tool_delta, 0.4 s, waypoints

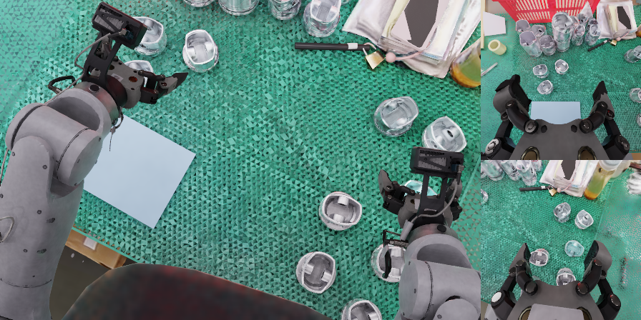R 292 864 136, 11 66 74, 99 0 -14, 108. L -146 797 324, 37 57 73, 88 2 -47, 121. Camera 1075, 0 98 19, 100 0 0

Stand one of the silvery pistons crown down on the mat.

R355421520517469481501
